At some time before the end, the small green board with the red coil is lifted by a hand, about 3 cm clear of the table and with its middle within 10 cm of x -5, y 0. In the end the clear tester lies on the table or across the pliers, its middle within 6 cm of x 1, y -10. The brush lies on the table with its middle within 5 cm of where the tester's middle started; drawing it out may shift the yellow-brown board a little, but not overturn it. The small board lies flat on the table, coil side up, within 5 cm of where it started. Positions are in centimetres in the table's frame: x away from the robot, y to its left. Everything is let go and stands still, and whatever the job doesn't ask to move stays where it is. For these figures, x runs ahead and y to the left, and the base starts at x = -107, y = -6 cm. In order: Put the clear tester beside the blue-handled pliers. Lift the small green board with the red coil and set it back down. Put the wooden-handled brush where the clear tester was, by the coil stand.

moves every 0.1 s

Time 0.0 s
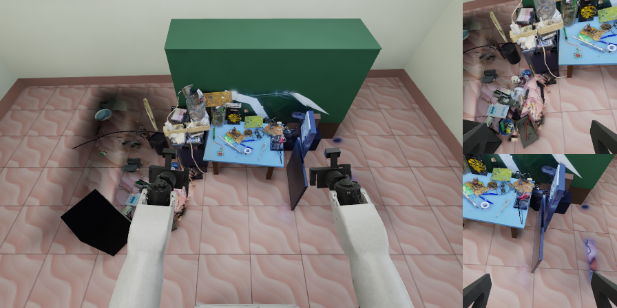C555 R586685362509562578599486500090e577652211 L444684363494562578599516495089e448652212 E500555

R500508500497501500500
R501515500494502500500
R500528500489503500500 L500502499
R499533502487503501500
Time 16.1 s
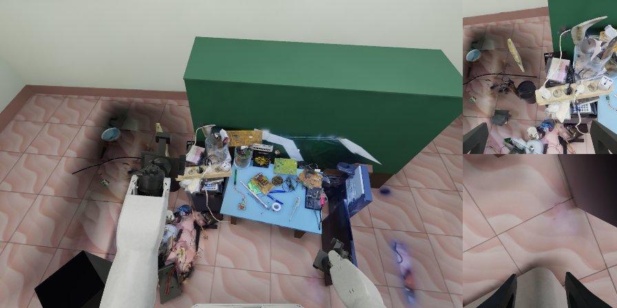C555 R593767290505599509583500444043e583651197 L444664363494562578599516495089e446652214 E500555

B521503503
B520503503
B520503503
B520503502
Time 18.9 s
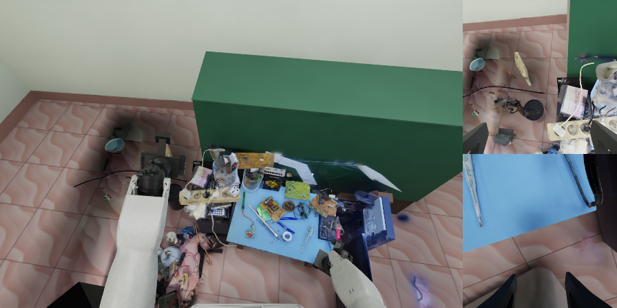C555 R593767290505599509583500444043e583651197 L444664363494562578599516495089e446652214 E500555

B520503502
B520503503
B520503503
B520504503
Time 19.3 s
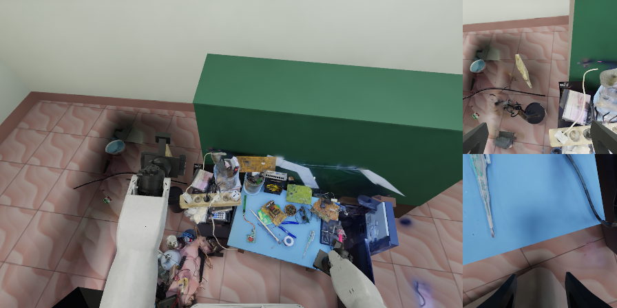C555 R593767290505599509583500444043e582651197 L444664363494562578599516495089e446652214 E500555

B520504502
B520504502
B520503502
B520503503
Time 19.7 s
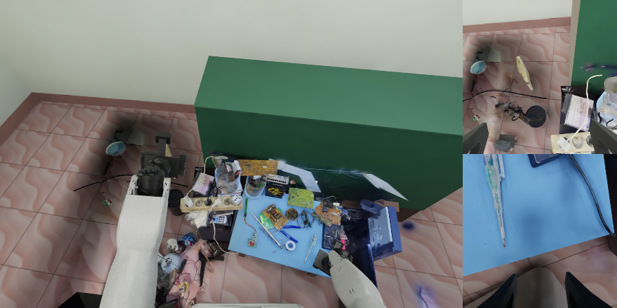C555 R593767290505599509583500444043e583651197 L444664363494562578599516495089e446652214 E500555

B520503503
B521503503
B521503502
B521503502
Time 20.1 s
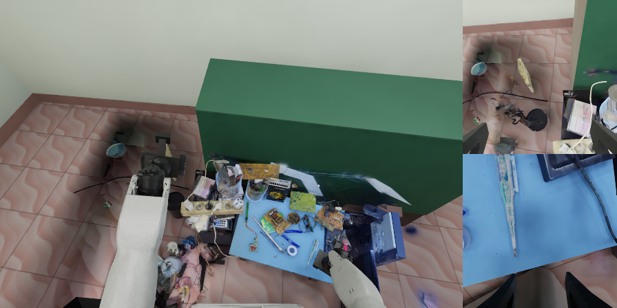C555 R593767290505599509583500444043e583651197 L444664363494562578599516495089e446652214 E500555

B520503502
B520504503
B520504503
B520504503
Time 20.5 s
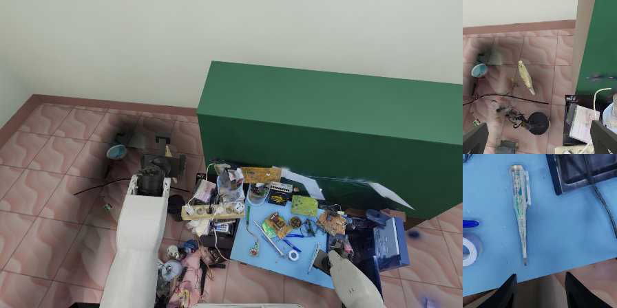C555 R593767290505599509583500444043e583651197 L444664363494562578599516495089e446652214 E500555

B520503502
B520503502
B520503503
B521503503
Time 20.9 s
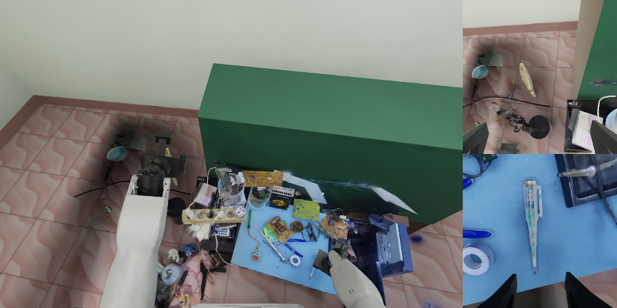C555 R593767290505599509583500444043e583651197 L444664363494562578599516495089e446652214 E500555

B521503503
B521503502
B520504502
B520504503
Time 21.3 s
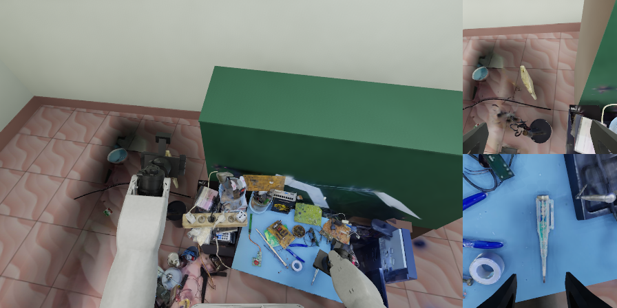C555 R593767290505599509583500444043e583651197 L444664363494562578599516495089e446652214 E500555

B520504503
B520503503
B520503502
B520503502
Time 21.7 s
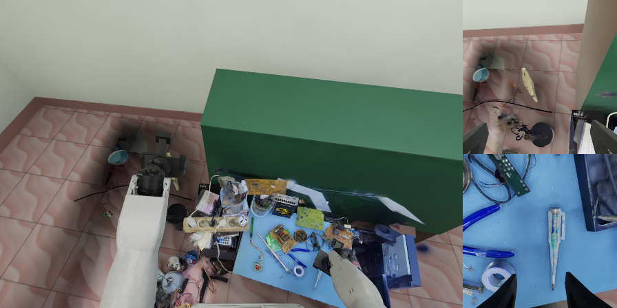C555 R593767290505599509583500444043e583651197 L444664363494562578599516495089e446652214 E500555

B515503502
B511502501
B506502500
hold
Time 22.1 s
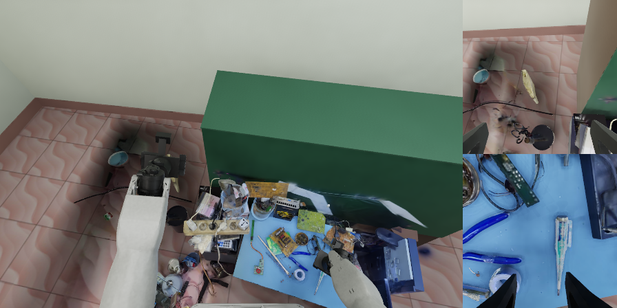C555 R593767290505599509583500444043e583651197 L444664363494562578599516495089e446652214 E500555

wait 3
R501504499
R501506498499500499500
R502507497
R502507498
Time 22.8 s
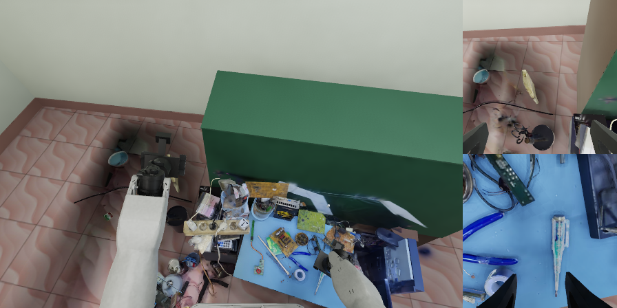C555 R594769289506599508583499444043e583651197 L444664363494562578599516495089e446652214 E500555

R502507498499500499500
R502506498e508501503
R502506499500500499494e509500504
R504507499500500498494
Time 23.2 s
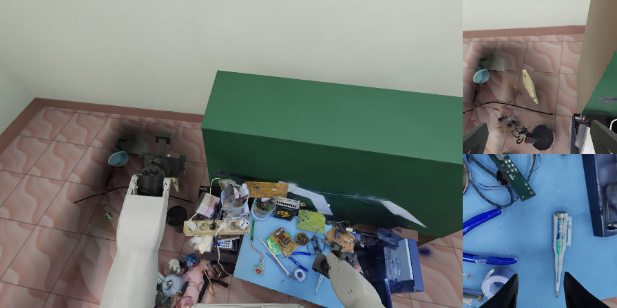C555 R593771288507599507583498444039e584650198 L444664363494562578599516495089e446652214 E500555

R507507498
R504507498
R503507498499500499500
R502506498
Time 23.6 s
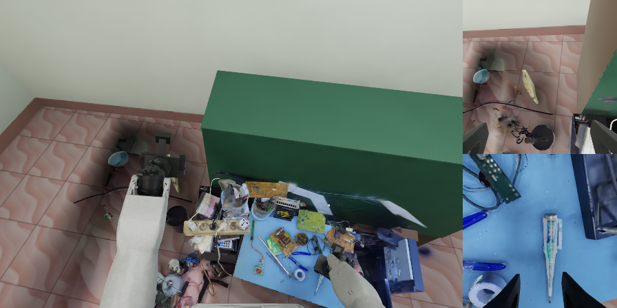C555 R596773286509599506582496443037e585650199 L444664363494562578599516495089e446652214 E500555

R502506499
R501507498500500499500e505501504
R502507498
R504507498499500499500
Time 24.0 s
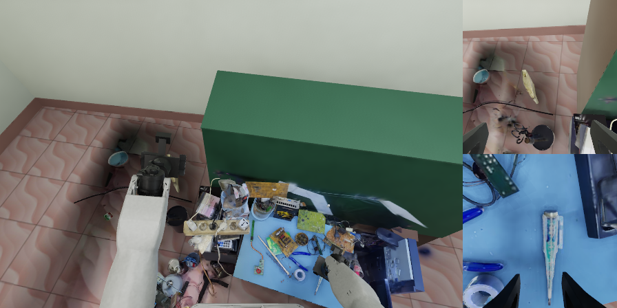C555 R595775285510599505583495444037e586650200 L444664363494562578599516495089e446652214 E500555

R505507498499500498500
R503506499
R502506499499500499494
R502508498499500499494
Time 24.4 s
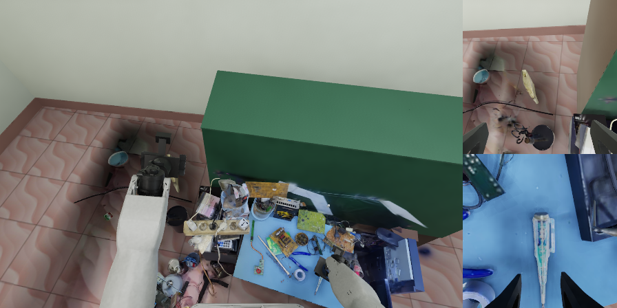C555 R597777284512599504582493443033e586650201 L444664363494562578599516495089e446652214 E500555

R501507499
R501507500
R500508500
R501508500500499499500
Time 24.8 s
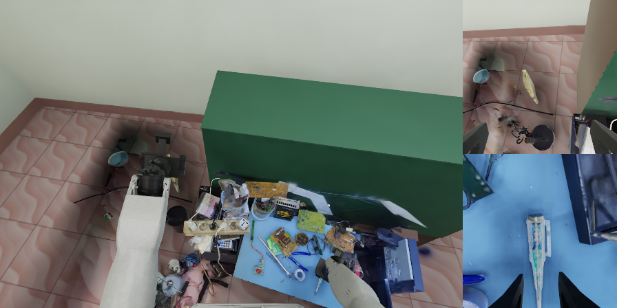C555 R598780283512599504582492443031e586651203 L444664363494562578599516495089e446652214 E500555

R501508500
R499508501
R500508501
R499508501
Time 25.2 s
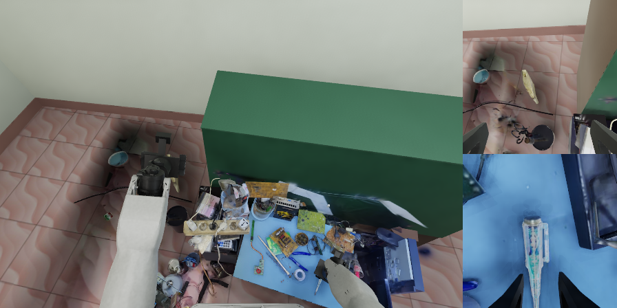C555 R599782283513599504582491444031e585651205 L444664363494562578599516495089e446652214 E500555

R498508501
R498508501 L500502500
R498508502
R498508502
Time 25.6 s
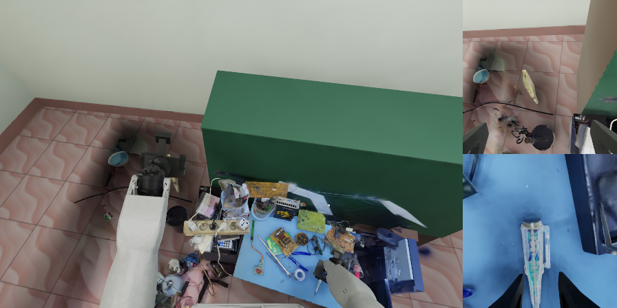C555 R599785282513599504582491444031e585651207 L444664363494562578599516495089e446652214 E500555

R498507502
R498506502
R498506501
R498506501
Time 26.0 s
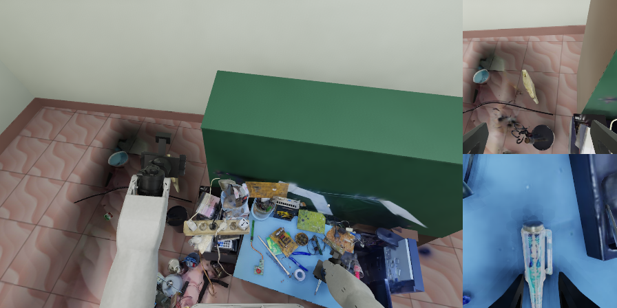C555 R599787283513599504582491444031e585651209 L444664363494562578599516495089e446652214 E500555

R498505502
R498505502
R500500500
R500500500500500500500
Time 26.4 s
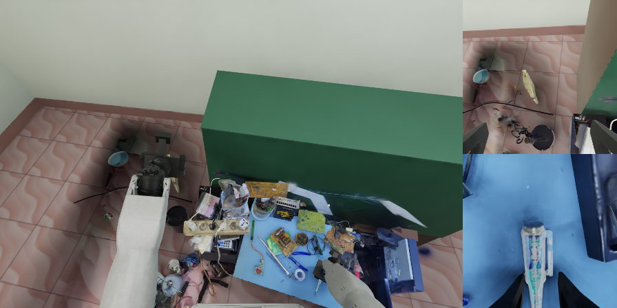C555 R599787283513599503583491444031e584651210 L444664363494562578599516495089e446652214 E500555

hold
R499502499
R499502499500500500482
R499502500500500500482
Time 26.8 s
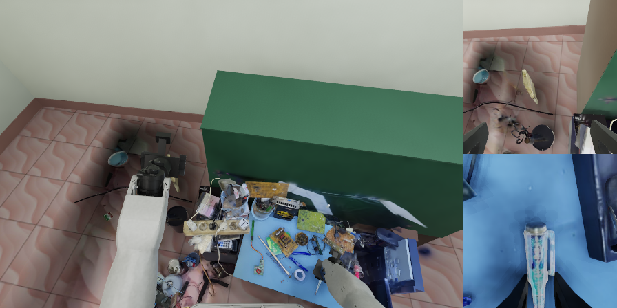C555 R599787283513599503582491444023e584651210 L444664363494562578599516495089e446652214 E500555

R499502500500500500483
R500502500500500500485
R500502499500500500485
R500502499500500500485
R500502499
R500496500
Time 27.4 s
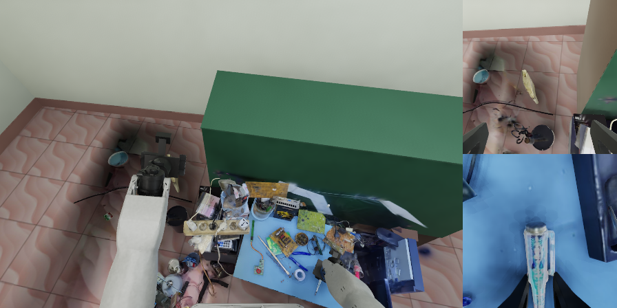C555 R599787283513599503582491444022e585651209 L444664363494562578599516495089e446652214 E500555

R500491500
R500482499
R499477498
R501479498
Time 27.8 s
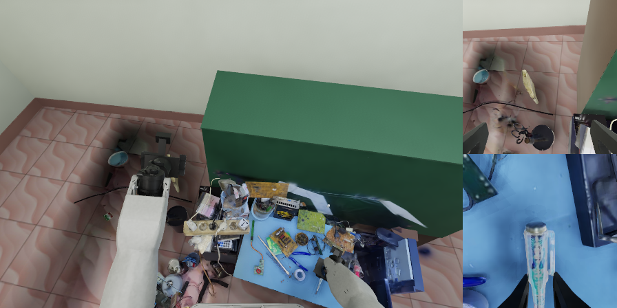C555 R598779284513599504582491444022e585651204 L444664363494562578599516495089e446652214 E500555

R501485497
R501493498
R500498499
hold
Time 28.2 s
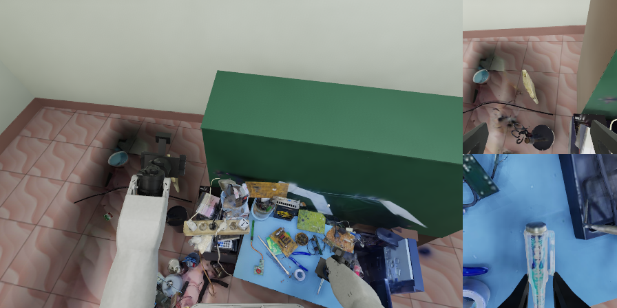C555 R598776283513599504583491444022e586650201 L444664363494562578599516495089e446652214 E500555

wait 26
R491502509500503501490
R482501520501507501490
R472501530502509502490
R463500536503510503490
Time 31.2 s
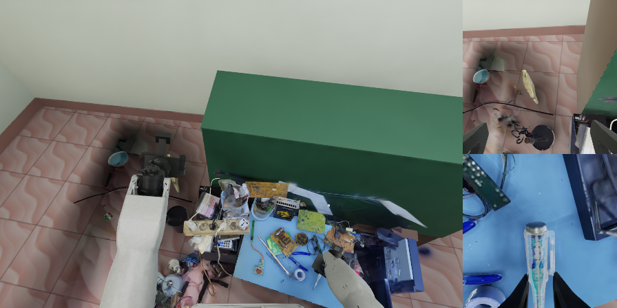C555 R596776286514599502578490438022e582651204 L444664363494562578599516495089e446652214 E500555

R465500534503509503490
R469502532502509503490
R473504528502509502490
R479503525501508501490
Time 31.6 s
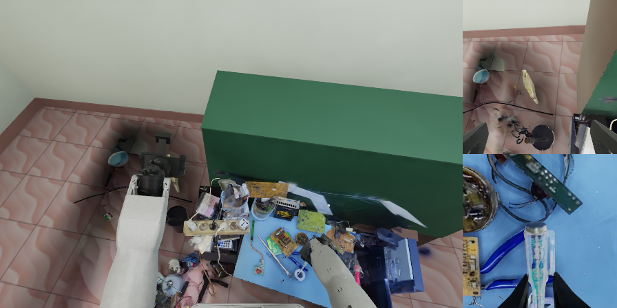C555 R583777299510599503569495428022e572652215 L444664363494562578599516495089e446652214 E500555

R482502520501506501490
R488508513501503501490
R494513507
R498515503
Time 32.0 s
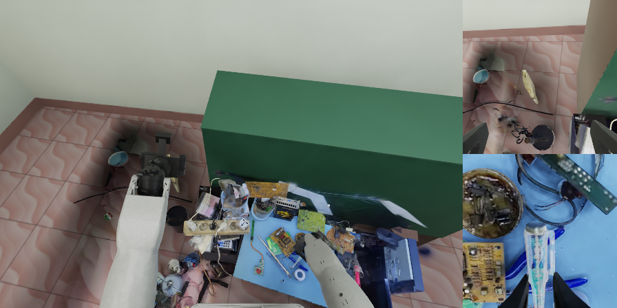C555 R579780303509600503566497425022e569652221 L444664363494562578599516495089e446652214 E500555

R500512503
R499509506
R499505506
R499505504
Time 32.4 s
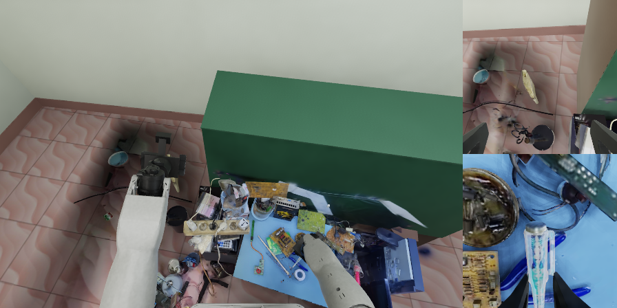C555 R580782303509600503566496425022e569652225 L444664363494562578599516495089e446652214 E500555

R499507502
R499509501
R499506501
R499503502
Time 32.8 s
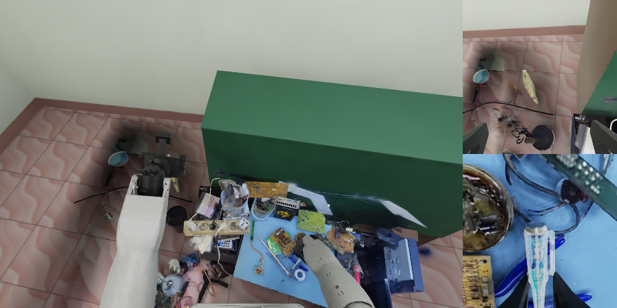C555 R580785302509600503566496425022e569651227 L444664363494562578599516495089e446652214 E500555

R499502503501500500514
R499502503501500500514
R499501503501500500512
R499501502
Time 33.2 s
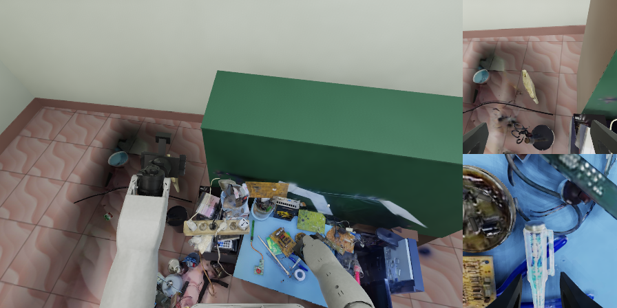C555 R580785303509600504566497425034e569651227 L444664363494562578599516495089e446652214 E500555

R499501502
R499501501
hold
hold
hold
hold
hold
hold
hold
hold
hold
hold
hold
R500502500
hold
R500502500
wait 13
R500492500
R499482500
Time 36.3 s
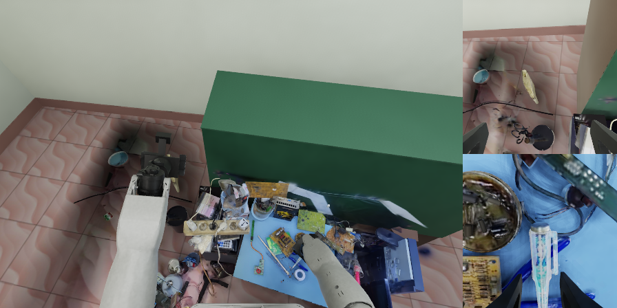C555 R580784304510599504566497425034e569651227 L444664363494562578599516495089e446652214 E500555

R486479495500495501505
R474484487499490502505
R474491484498490502500
R472498484498490501506
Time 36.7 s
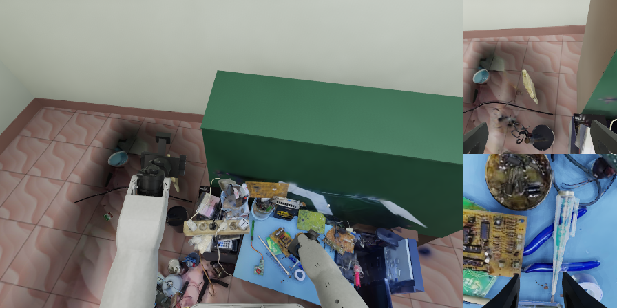C555 R571776302507600505574498433039e568653216 L444664363494562578599516495089e446652214 E500555

R469501486498488501506
R467501488498487502500
R467501489498487502506
R466502487498486502506
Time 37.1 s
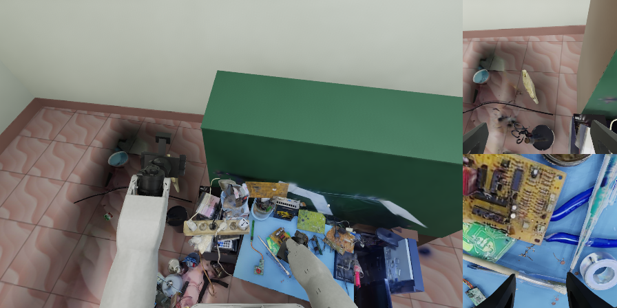C555 R558775299505600504585498447046e566653213 L444664363494562578599516495089e446652214 E500555

R467503487498487502500
R467504487498487502506
R466506487498487501506
R467506489498487501500
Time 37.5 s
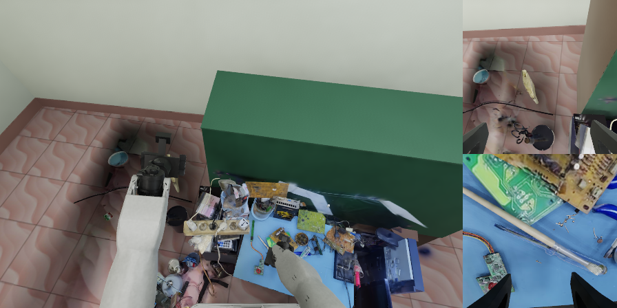C555 R544777294503600502593498464053e564653213 L444664363494562578599516495089e446652214 E500555

R471507490498489501506
R477506495499491501505
R483506496499493501500
R487505497499494501500
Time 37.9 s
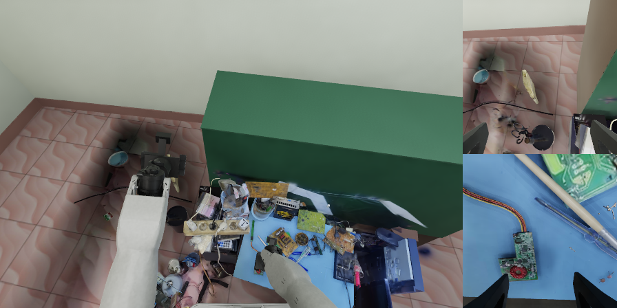C555 R535779292501600502597500475058e562653214 L444664363494562578599516495089e446652214 E500555

R490504496499495500500
R493504497499496500500
R493504497499497500500
R494503498
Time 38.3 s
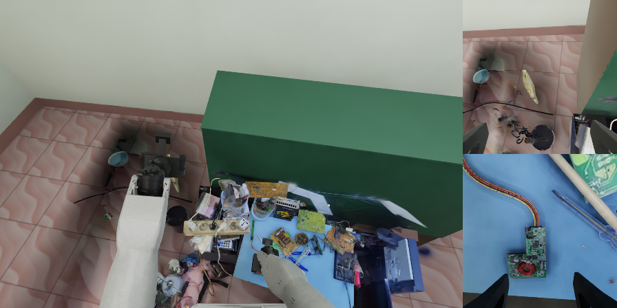C555 R532780291501600501598500480058e561652216 L444664363494562578599516495089e446652214 E500555

R493503498499497500500e505501506
R492504498499497500500e506501507
R495504500500497500500
R503503502
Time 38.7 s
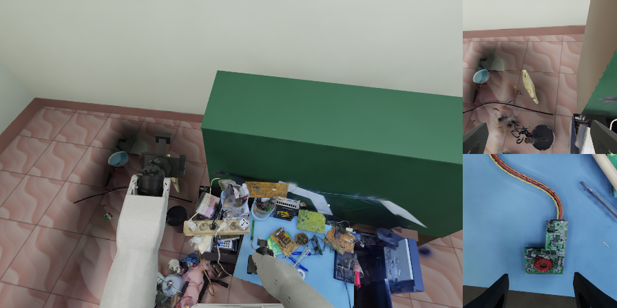C555 R527780290500600500599500484058e562652218 L444664363494562578599516495089e446652214 E500555

R505502501
R503502499
R502502499
R502502499
R502502499
R501502499
R501502499
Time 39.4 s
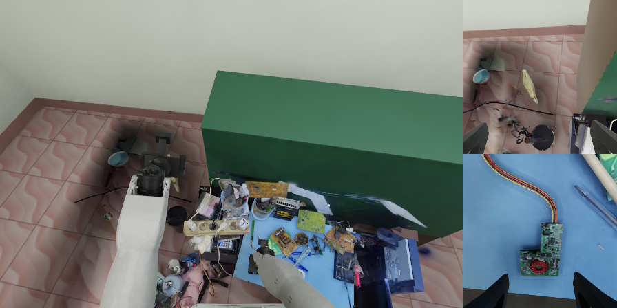C555 R528780290500600500599500485058e562652218 L444664363494562578599516495089e446652214 E500555

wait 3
R499504498
R498507498
R498506498
R499505500
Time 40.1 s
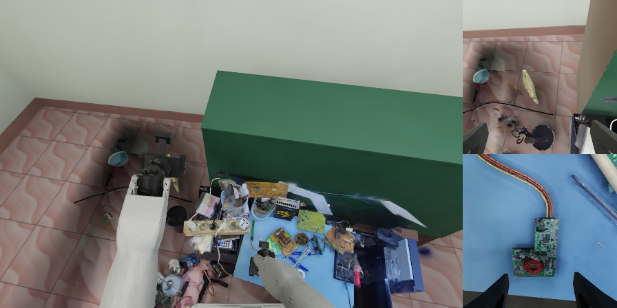C555 R530782288501600499599499485058e562652218 L444664363494562578599516495089e446652214 E500555

R496506501
R496505502
R497505501
R497506502
